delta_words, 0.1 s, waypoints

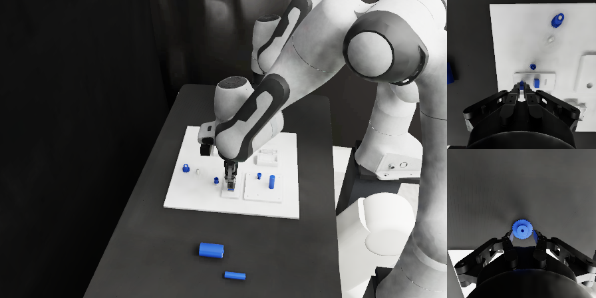R 136 823 1215, 0 100 0, 99 0 -12, 50. L 23 826 842, 1 100 0, 11 0 99, 9. Camera 880, 0 64 77, 100 0 0

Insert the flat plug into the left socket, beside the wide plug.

R near 1 tipaway 0 open 1 L left 2 down 10 away 3 tipaway 0 close 8
